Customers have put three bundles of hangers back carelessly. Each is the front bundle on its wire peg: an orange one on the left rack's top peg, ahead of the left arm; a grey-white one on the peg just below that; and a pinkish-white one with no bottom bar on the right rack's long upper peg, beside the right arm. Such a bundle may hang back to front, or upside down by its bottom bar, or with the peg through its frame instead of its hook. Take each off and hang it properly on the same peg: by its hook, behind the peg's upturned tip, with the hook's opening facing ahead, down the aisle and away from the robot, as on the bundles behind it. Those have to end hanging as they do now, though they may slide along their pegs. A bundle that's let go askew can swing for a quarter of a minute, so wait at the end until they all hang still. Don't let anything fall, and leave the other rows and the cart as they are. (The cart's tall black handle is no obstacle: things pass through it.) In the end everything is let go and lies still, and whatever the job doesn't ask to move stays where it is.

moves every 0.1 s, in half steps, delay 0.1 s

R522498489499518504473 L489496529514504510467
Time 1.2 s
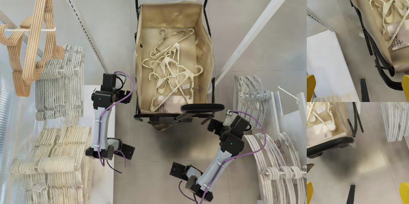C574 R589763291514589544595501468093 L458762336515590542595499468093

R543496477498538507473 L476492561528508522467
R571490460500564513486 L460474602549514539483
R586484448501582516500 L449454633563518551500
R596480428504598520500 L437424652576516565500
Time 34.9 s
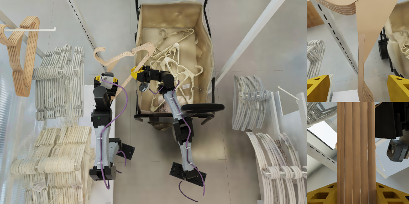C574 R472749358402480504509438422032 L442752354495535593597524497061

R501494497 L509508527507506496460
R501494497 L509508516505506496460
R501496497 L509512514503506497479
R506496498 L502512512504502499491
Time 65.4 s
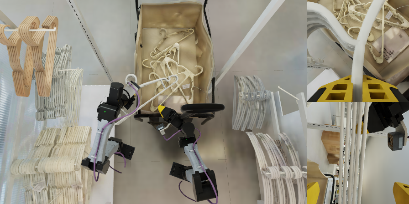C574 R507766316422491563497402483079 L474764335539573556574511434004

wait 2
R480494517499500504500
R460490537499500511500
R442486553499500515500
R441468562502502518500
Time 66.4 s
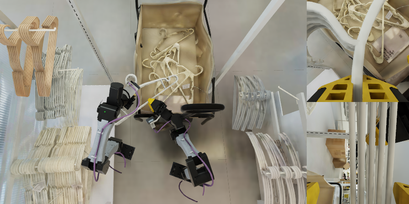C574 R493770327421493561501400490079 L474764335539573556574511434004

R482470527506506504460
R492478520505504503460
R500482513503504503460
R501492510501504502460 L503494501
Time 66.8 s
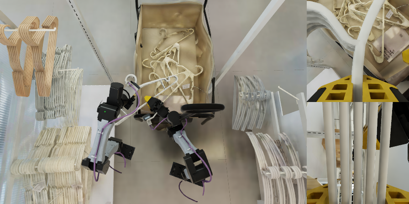C574 R489767330422491561502401488040 L474765335538574555575511434004

R501492510501504502462 L503494501
R503492509501504502463 L503496501
R503490509501504502464 L503496501
R503490509501504502464 L503496501
R504480507504502505490 L501498497500502500540
R508472504508500506490 L500502494496502501540
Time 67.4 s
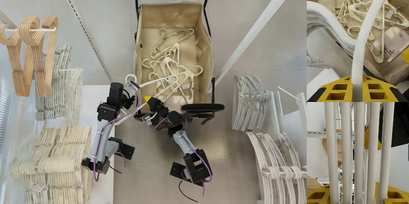C574 R489767330422491561502401488037 L474765335538574555575511434011

R509458501513500508490 L499506490494502502540
R509440497520500510490 L496512487491500503538
R506438494520500510490 L482494466489502506530
R506438494520500510490 L470478447487502506512
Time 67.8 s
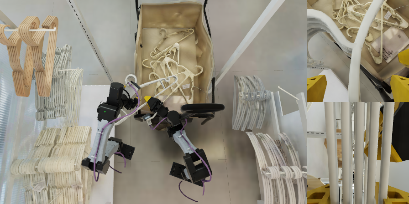C574 R489769330422493562501401490037 L474765335540574555574509434074

R506440494520500510490 L459452427487502506500
R506438494520500510490 L455434414489506506500
R509424491521496518490 L463416441509502503500
R511410488523494524490 L472408473525500500500
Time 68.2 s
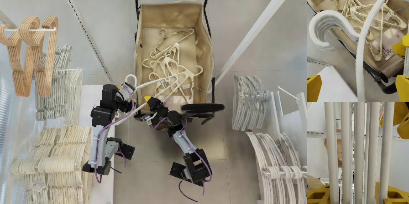C574 R489769330422493562502401490037 L468754329539572558576510436080

R515394480516486535490 L467396509544488500500
R521380474510482543490 L455380536559476499500
R530358465500474557490 L437368557571464504481
R535336454494468565490 L421358566580456505481
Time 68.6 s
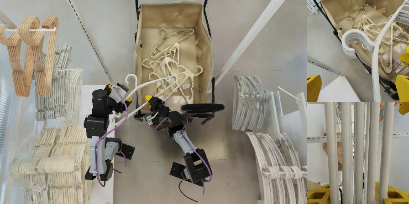C574 R490765330420488559513401496037 L463738329537556575580521445075

R540318451482462578490 L410358553580448507489
R546302447474458587490 L405364538578446506500
R546294455473462591490 L428398518560458503500
R546298461473466591490 L445422506548468499500
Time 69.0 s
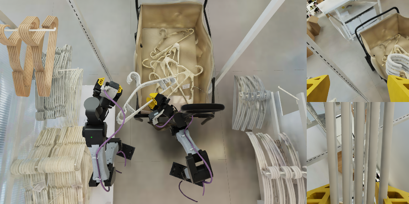C574 R495754328420475554542412522037 L453718334520521596588538473061

R534308461471464590490 L480454492534486495500
R525316460468464587490 L503476484527500491500
R518322466460460589490 L522490472522512489500
R514328472452456590490 L535500467518518485500
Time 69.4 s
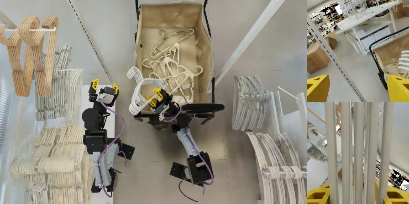C574 R497738328424461552565443550037 L451710330516501599590540485061

R511328469449450593490 L547508459515528482500
R511334469446448592490 L554512454513534481500
R513348468449448587490 L549514456511532482500
R513360468453448581490 L547514459509532482500
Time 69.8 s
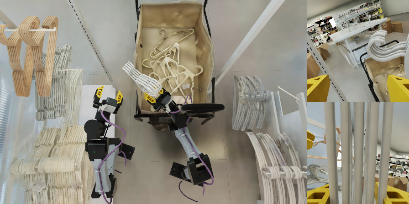C574 R495722328431448550564488576037 L458711322529490595591534476061

R515374468463454571490 L542516467505530484500
R516384467468458563490 L534516474504526486500
R518400471477466552490 L525514481503520489500
R516412473483472544490 L521514487501516491500
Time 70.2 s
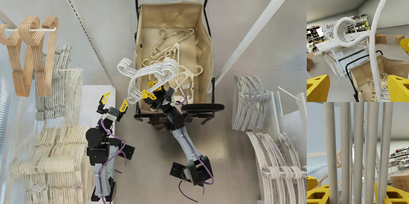C574 R493711327437440549544525586037 L464713315543483589588529463061

R517426475492482532490 L513510494498508494500
R517434475501490523490 L505508503497504497500
R516460484503496514490 L499500504499500498500
R511480490502498506490 L492492503501494497500
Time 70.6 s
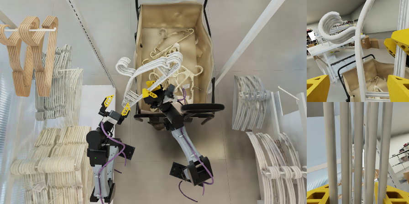C574 R493709327439439550532539587037 L467713312549481585586527457061

R511478490506500504490 L492494503
R513478489506500504490 L491496505499494498500
R513476487508500506490 L489496506499492498500
R513476487508500506490 L489496506500492500500
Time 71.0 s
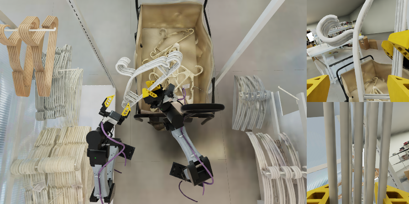C574 R493709327439439550531540586037 L468713312550481584585527456061

R510476486508500506490 L489496506500492500500
R513476487508500504490 L489496506500492500500
R512476485508500504490 L489496506502492499500
R513476487508500504490 L489496506500492500500
R510476486508500506490 L489496506500492500500
R510476486508500506490 L489496506500492500500
R510476486508500506490 L489496506500492500500
R512476485508502506490 L489496506500492500500
R513476487508502506490 L489496506500492500500
R512476485509502503490 L492496528499488498500
R513476487509502503490 L496496550501486497500
R512476485508502504490 L509502573496488495500
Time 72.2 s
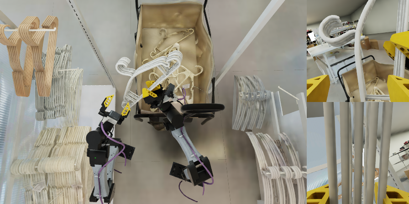C574 R493709327438439551531541586037 L468712312550480584586527456061

R510476486508500504490 L514514599492486494500
R510476486508500504490 L520516603490486495500
R510476486510500505490 L521512596492488496500
R509476484509500503490 L518494578499488498500
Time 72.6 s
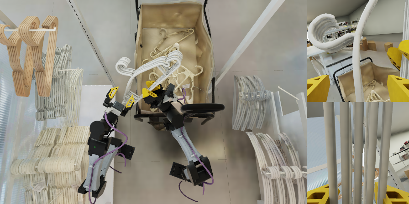C574 R493709327438439551531541586037 L472712320550480584586523454061

R509476484509500503490 L515478563506490498500
R509476484509500503490 L512472549508492499500
R508476485509500503490 L511468540508492499500
R508476485509500503490 L506472525508492499460
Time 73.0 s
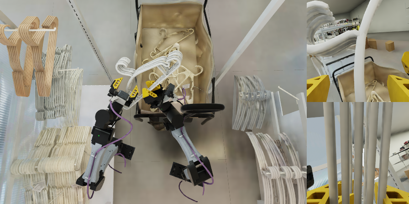C574 R493709327438439551531541586037 L476712332549482585587522455061

R508476485509500503490 L503478514508494499460
R508476485509500503490 L496486508506492500460
R508476485509500503490 L496488508504494501479
R508476485508500504490 L491490511504490501493
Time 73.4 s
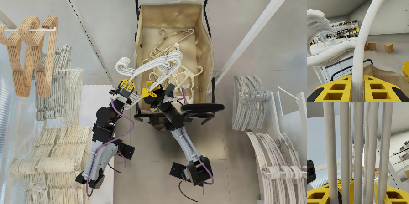C574 R493709327439439550531541586037 L478710333550480584586522454006

R508478485508500504490 L491490511503490501500
R506478485508500504490 L493492511503490501500
R506478485508500504490 L493492511503490503500
R506478485508500504490 L491508509499492503496
R506478485508500504490 L491524509492494503496
R506478485508500504490 L492524509492494503496
R506478487508500504490 L495524510492496503496
R508480487508500504490 L496528514491496505496
R506480487508500504490 L497528516491496505496
R506480487508500504490 L496526514491494505496
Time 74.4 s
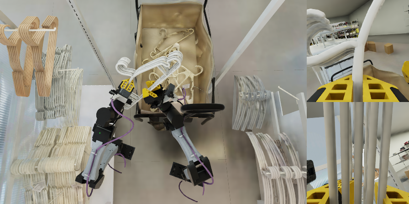C574 R493709327439439550531540586037 L478710333550480584586522454005

R506480487508500504490 L496526514491494505496
R506480487508500504490 L496526514491494505496
R506480487508500504490 L496526512491494505496
R506480487508500504490 L496526512491494505496
R506480487508500504490 L496526512491494505496
R506480487508500504490 L496526514491494505496
R506480487508500504490 L496526514491494505497
R507482489505500503490 L496524512492494503497
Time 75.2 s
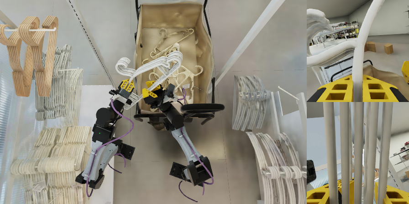C574 R493709327438439550530540587037 L478710332550479584586522454004

R508482491505502503490 L496524512492494503497
R508482491 L496526512491494503497
R508484491 L496526514491494503497
R508484491 L496526514491494503497
R508484491 L496526514491494503497
R508484491 L496526514491494503497
R508484491 L496526514491494503497
R508484493 L496526514491494503497
R506484492 L496524514491494503497
R506484494 L496524512492494503497
R506486494 L496524512492494503497
R505488496503502501540 L496524512492494503497
R504492499501502502540 L496522512492494503497
R499502504496500499537 L494514513496494501497
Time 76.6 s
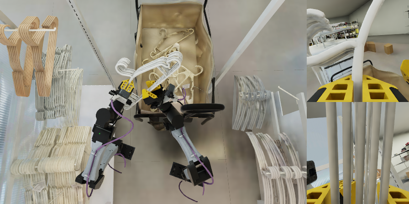C574 R493707326439437548530538587059 L478711332550481584586522454004

R489528518487498494505 L494484502508496497497
R503558503486496490500 L494480502510496499497
R517588488483494487500 L496478499510496499497
R539612470483494487500 L496478499510498499497
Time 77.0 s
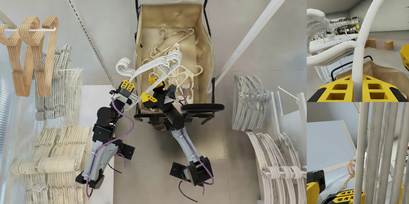C574 R494705325440435548530538588079 L477713333549483585586521454004

R552622460484494489500 L490470501511494494497
R560602503480510484500 L453456509523472499497
R556586555470524474500 L428456511532460508497
R564594616451540466500 L404460511539446523497
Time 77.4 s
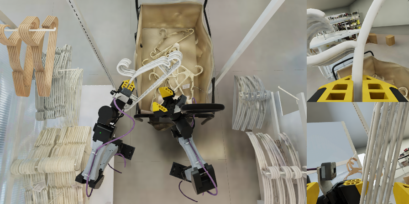C574 R507712317443434549534535587079 L476717335546489588587524458004

R570620660432550459500 L391458507546438535497
R580642670418554456500 L377452490546430550497
R591660666410556456500 L367444479547426560497
R594674644408552457500 L363444468543422566497
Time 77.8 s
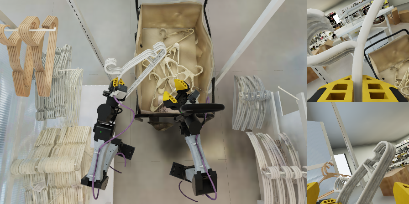C574 R522710329451444567558536573079 L459727341517495599588547488004

R595680620409548461500 L363450461536422570497
R586676594413540466500 L368456453526422571497
R577670573418534470500 L370456444518420572497
R563660555426526474500 L378456437513424570497
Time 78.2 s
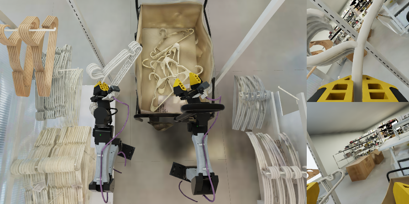C574 R536716341463464586577540550079 L439734340483496598567573515004

R554650541432522478500 L384454431508426567497
R534638533441514486500 L402450434508436556497
R518626528448508490500 L420446436510446549497
R506614523456502496500 L435442444513456540497
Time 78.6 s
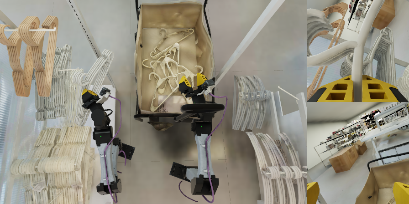C574 R545723345473482594586540532079 L417743332445499583527594520004

R501606523464500499500 L442442447516460535497
R501602521466500499500 L448436452522464528497
R501602521466500499500 L449434456527468525497
R501602521466500499500 L451434472535476522497
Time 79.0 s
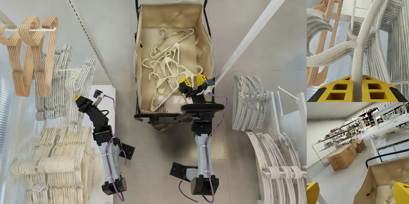C574 R545724345473484595586540531079 L406748326427499569510599512004

R501602521466500499500 L451434487540484520497
R501602521466500499500 L458438512540492520497
R501600521466500499500 L463442535538498519497
R502592518468500500500 L486414559542504520497
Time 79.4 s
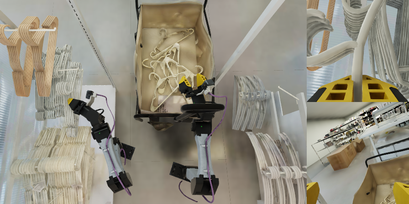C574 R545726345473485595586540530079 L395752324417496556504599513004

R501574516473500501500 L505380572547508520497
R501560515477500499500 L515364577551508519497
R501558515478500499500 L517352577553508520497
R501556515478500499500 L514358567557506519497
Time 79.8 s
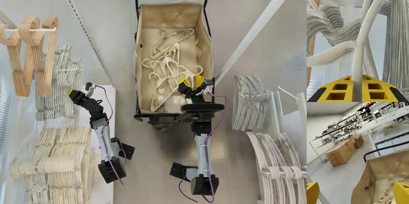C574 R545730346473489596586542529079 L393757338417499556505600508004

R501554515480500498500 L510382562552504516497
R500554513481500500500 L515424558545510515497
R500554513481500500500 L524454566539518515497
R501554515481500500500 L528470558535526516497
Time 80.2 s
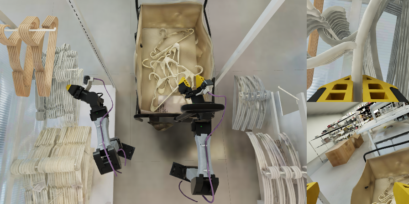C574 R545730346473490596586542528079 L390756342411494546502599516005

R500552513481500500500 L533488554528532516496
R500552513481500500500 L535496547520534515496
R500552513481500500500 L536500545515534514496
R500552513481500500500 L535488541515532512496
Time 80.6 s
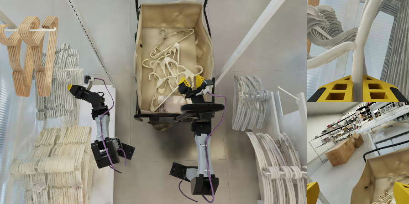C574 R545730346473490596586542528079 L390763344412492546501598519005

R500552513481500500500 L528478535516526509497
R500550513483500499500 L524452528522524509497
R500542513485500499500 L521438527526524508497
R501530510489500499500 L523436526526522508497
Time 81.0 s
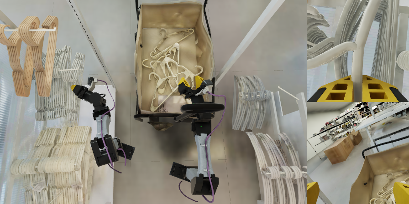C574 R545733346474493596586543527079 L391769346414495550502599512004

R500518506494500500500 L521436525526522508497
R499512504 L520436521526520508497
R499510504 L520436521528520508497
R499510504 L519436519528518508497
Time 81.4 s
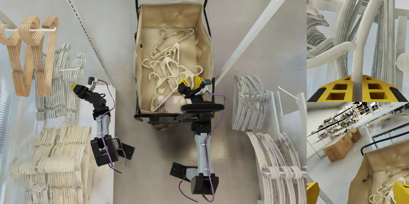C574 R545735347474496596586544525079 L392769347415496552502599511004

R499510504 L519436519528518508497
R499510504 L519436519528518508497
R499510504 L519436519528518508497
R499508504 L519436519528518508497
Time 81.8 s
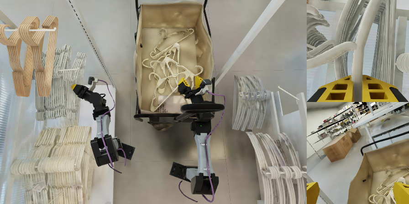C574 R545736347474497596586544525079 L392769347415496552502599511004

R499506503 L519436519528518508497
L516436518528516508497
L515438512527512506497
L511440507525508506497
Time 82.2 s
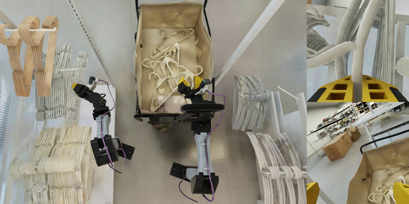C574 R545737347474498596586544525079 L393768349417495556502599512004

L508444506525506504497
L506444504525506504497
L505444503523506505497
L505444503523504505497
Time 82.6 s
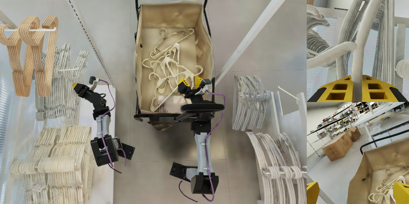C574 R545737347474498596586544525079 L393768349418495557502599513004

L505444503523504505497
L504444501523504505497
L504444501523504505497
L504444501523504505497
L504444501523504505497
L504444501523504505497
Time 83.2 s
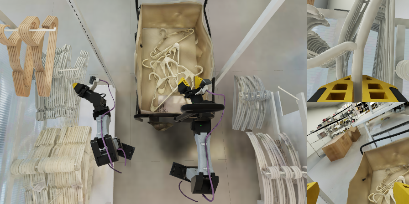C574 R545737347474498596586544525079 L394768349418494558502599513004

L504446501523502505497
L502456499518502504497
L502474499511500503497
L502480499509500501497
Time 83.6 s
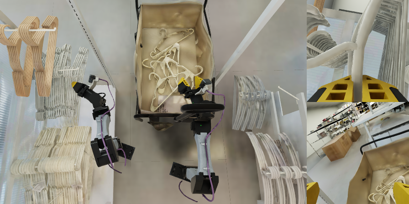C574 R545737347474498596586544525079 L394764350419490558501598519004

L502480499509500501497
L502480499509500501497
L502480499509500501497
L502480499509500501497
L502480499509500503497
L502480499508500504497
L502482499507500502497
L502482499507500502497
L502482499507500502497
L503490476507502502497
L503498453507502502497
L502490436507502502497
L504486429507502502497
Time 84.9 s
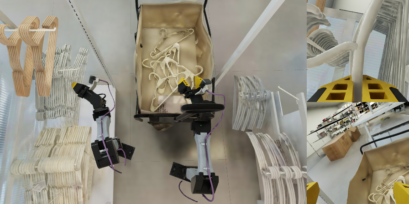C574 R545737347474498596586544525079 L395763347420489558501598520004

L497460442507502502497
L497452454504502501497
L494476477488502496497
L491494497477502493497
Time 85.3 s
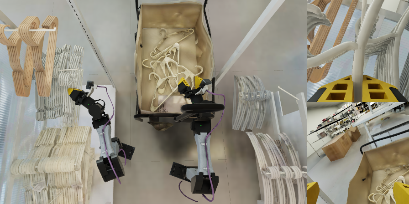C574 R545737347474498596586544525079 L396747335421476556497593537004

L491496503477502493497
L491484503481500494497
L492488503486500496497
L494494502492500496497
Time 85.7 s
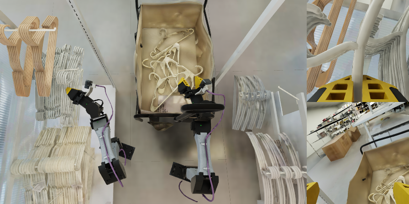C574 R545737347474498596586544525079 L395744335420482558499596528004

L494510502493500498497
L493524504491498497497
L492524503491498499497
L492524503491498499497
L492524503491498499497
L492524503491498499497
L492524503491498499497
L492524503491500499497
L494522502491500499497
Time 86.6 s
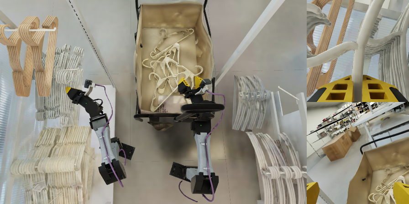C574 R545737347474498596586544525079 L395744335420484558500596527004

L495522504491500499497
L497522505493500498497
L497522505493500498497
L497522505492500496497
L497522505491500497497
L497522505491500499497
L500518525493498498497
L501512548494498500497
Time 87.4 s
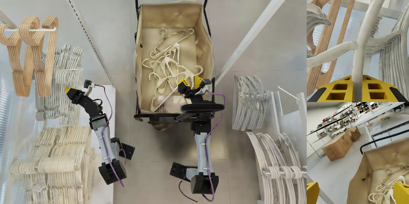C574 R545737347474498596586544525079 L395744335420484558500596527004

L499514566494496500497
L500514570492496501497
L497518556496492499497
L496522546498490501497
